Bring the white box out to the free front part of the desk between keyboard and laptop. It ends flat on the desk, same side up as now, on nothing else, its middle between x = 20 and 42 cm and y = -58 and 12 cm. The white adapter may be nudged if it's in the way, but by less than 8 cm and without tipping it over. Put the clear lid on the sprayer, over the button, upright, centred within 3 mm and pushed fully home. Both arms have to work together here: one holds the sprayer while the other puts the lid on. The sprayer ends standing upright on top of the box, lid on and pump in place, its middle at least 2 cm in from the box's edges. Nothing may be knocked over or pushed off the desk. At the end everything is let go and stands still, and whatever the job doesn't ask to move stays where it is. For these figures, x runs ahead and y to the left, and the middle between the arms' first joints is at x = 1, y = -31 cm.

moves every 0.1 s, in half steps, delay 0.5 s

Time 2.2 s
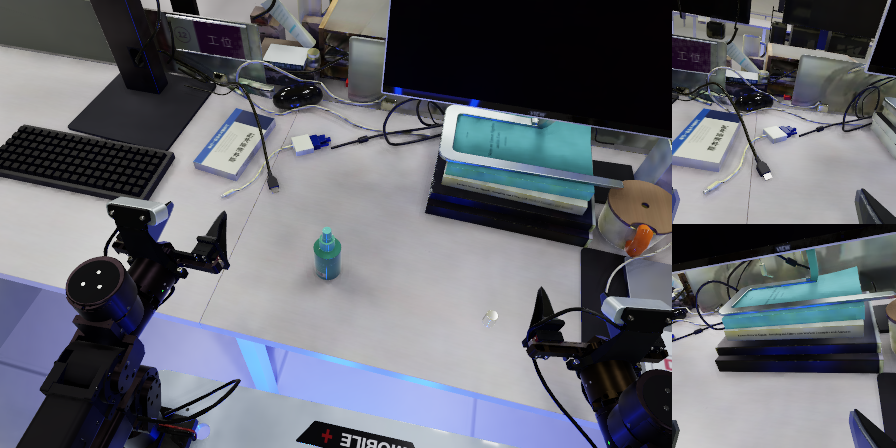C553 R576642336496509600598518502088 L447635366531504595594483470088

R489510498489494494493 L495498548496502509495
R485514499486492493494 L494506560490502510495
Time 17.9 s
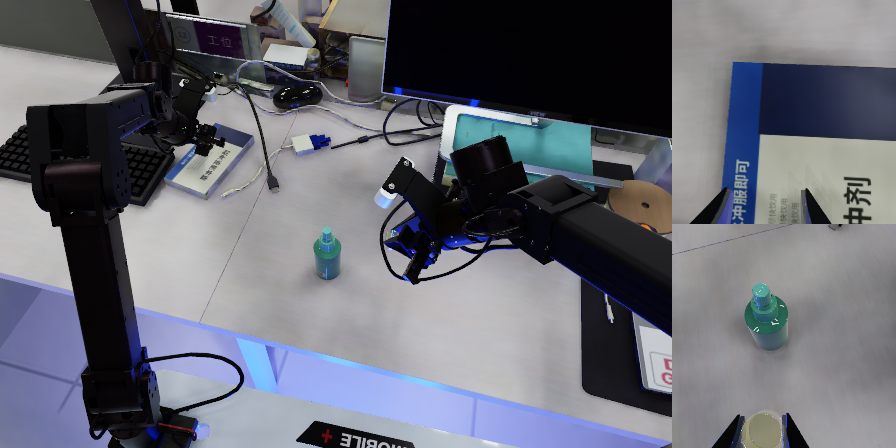C553 R516642356437571532548502588020 L428674440519583553593502463034

L518476539511502496500
L518478541511502496500
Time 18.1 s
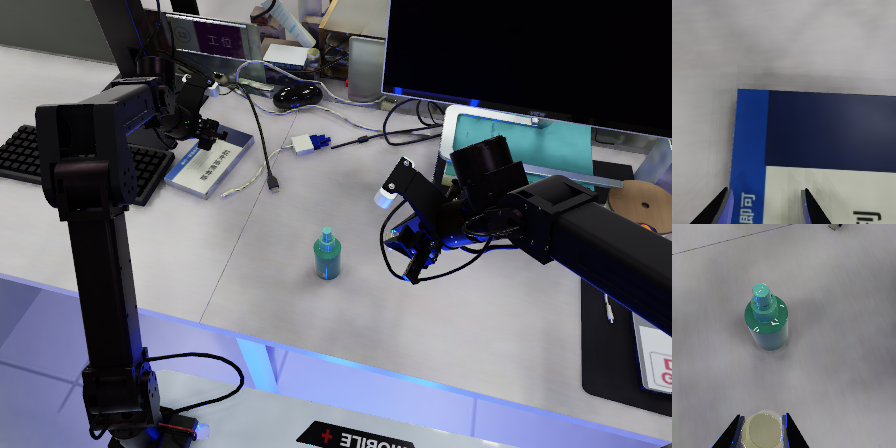C553 R516642356437571532548502588020 L429674445520582553593501463034

L518478537511502496500
L517478533511502496500
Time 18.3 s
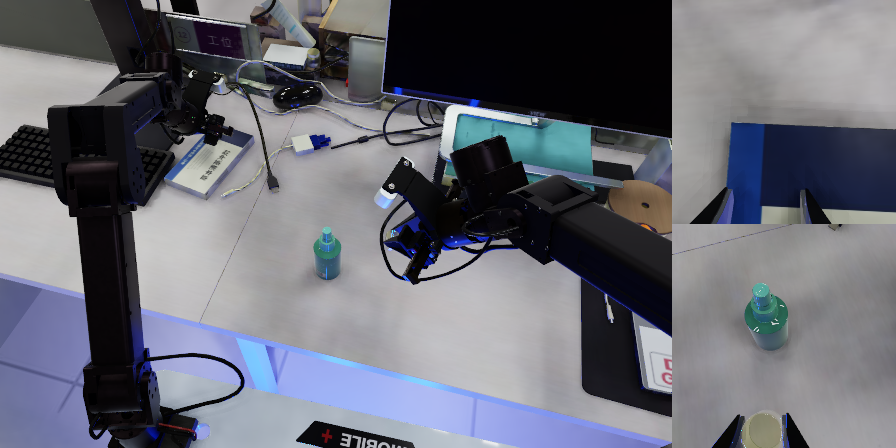C553 R516642356437571532548502588020 L432675448521582553593500463034

L519478533511502496500
L519478533509502496500
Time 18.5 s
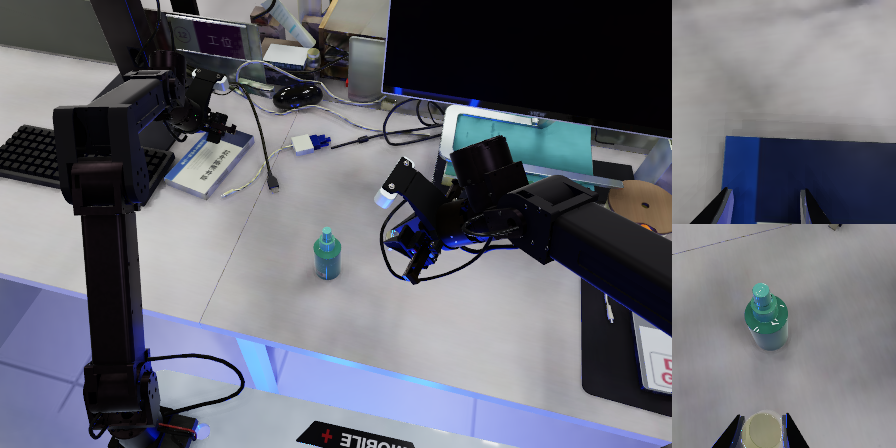C553 R516642356437571532548502588020 L432675449521583552593500463034

L518480531509502496500
L515480524509502496500
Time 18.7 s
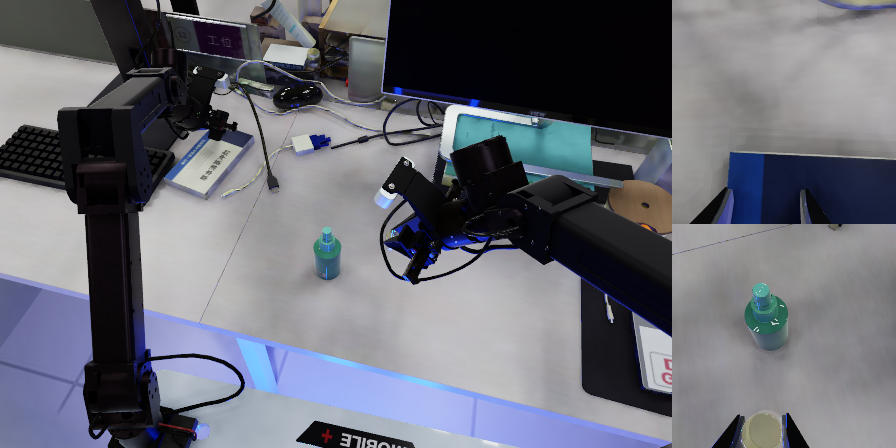C553 R516642356437571532548502588020 L433675452521582553593500463034

L512478520509502496500
L512478518509502496500
